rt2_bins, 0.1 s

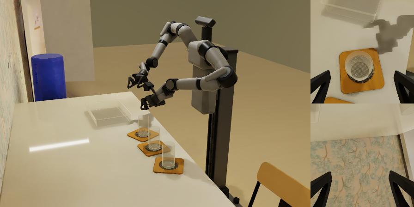R 364 -207 243, 70 54 -46, -51 83 21, 80. L 352 33 195, 23 -71 -67, -95 -31 1, 87. Camera 931 1690 852, -33 -88 -34, -94 35 0

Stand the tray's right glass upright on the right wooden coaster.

0 128 128 128 128 128 128 26 128 128 128 128 128 128 8
